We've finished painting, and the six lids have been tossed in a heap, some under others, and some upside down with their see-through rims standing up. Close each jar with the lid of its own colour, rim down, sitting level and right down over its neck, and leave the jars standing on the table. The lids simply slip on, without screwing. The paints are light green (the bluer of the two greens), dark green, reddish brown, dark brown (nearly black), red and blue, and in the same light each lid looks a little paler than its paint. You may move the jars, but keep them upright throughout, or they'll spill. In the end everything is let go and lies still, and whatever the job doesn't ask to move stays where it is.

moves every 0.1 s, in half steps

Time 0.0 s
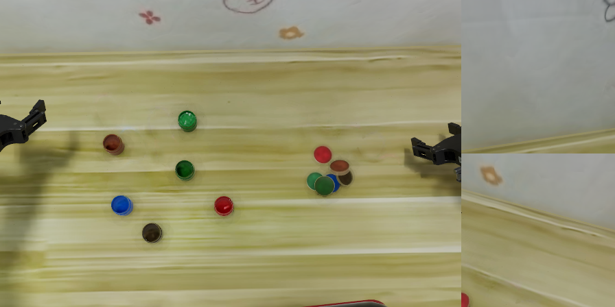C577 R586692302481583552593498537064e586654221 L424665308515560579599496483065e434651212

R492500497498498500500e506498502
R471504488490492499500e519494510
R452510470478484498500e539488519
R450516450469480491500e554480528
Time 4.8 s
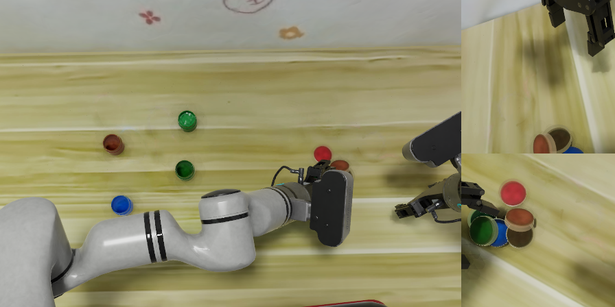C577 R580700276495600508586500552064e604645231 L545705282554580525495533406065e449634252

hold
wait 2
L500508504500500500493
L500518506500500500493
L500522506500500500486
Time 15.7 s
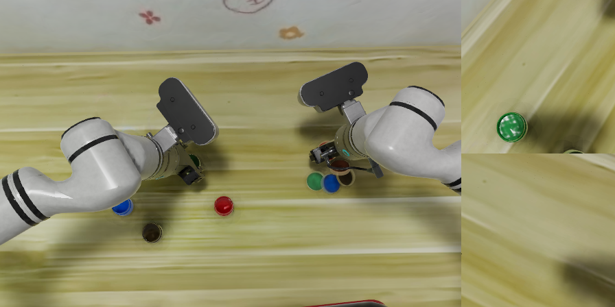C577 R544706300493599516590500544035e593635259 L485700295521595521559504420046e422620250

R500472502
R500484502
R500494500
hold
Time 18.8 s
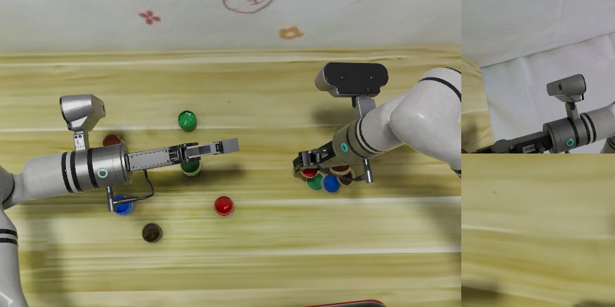C577 R532703289468595495595532503034e592639255 L503660290598503518507403478046e434647226

R390452425425580562490e481540456
R386420445418582568490e480540452
R398392476416578573490e478538450
R423376506418572574490e476534452
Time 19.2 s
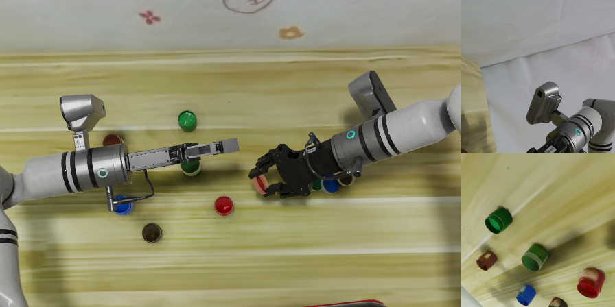C577 R511683282419556482550549428034e588646246 L503660290598503518507403478046e434647226

R456376529424562568490e477528456
R483390539439550561490e479522462
R501416538454536548490e482516468
R506450523473520530490e487510481
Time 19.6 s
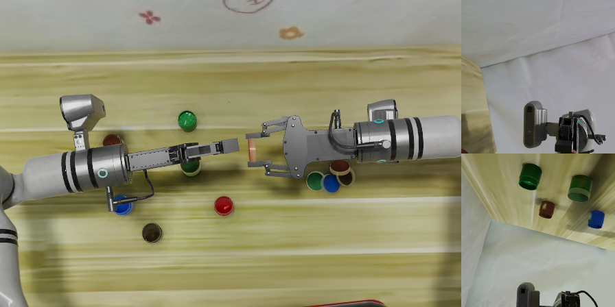C577 R508664289402518497508526404034e585650240 L503660290598503518507403478046e434647226

R502482506491508513490e495504490
R498498500
hold
hold
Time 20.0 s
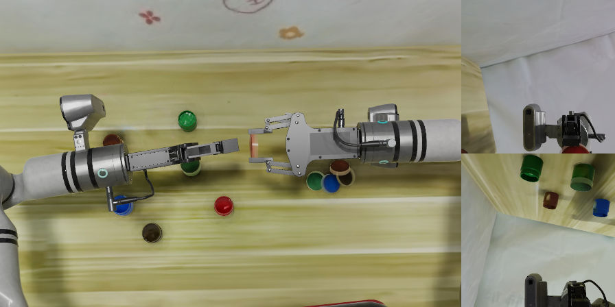C577 R509661290401512500503523403034e584651238 L503660290598503518507403478046e434647226

hold
L512500501
L520502502
L522502502500498500500
L518502501
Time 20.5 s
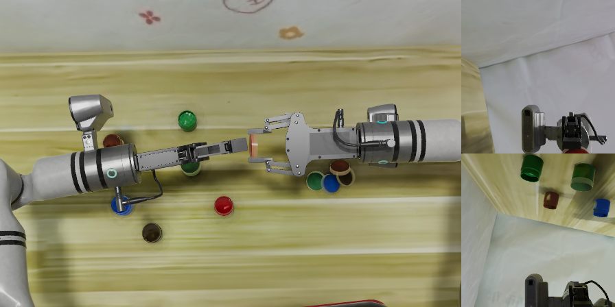C577 R509661290401512500503523403034e584651238 L506660290598502518507403477046e436648225

L516502501
L514502501e492500495
L514502501e490498495
L506500502
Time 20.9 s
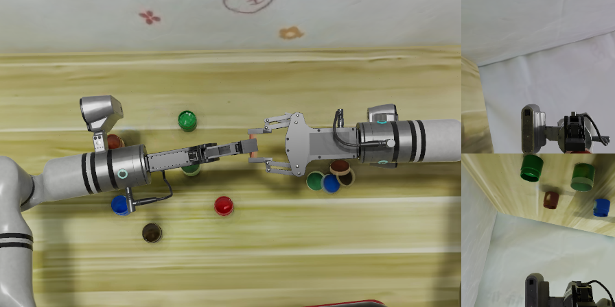C577 R509661290401512500503523403035e584651238 L509660290598502518506403478046e436649224

L504500502
L506500502
L504500502500500500493
L502500500502500500493
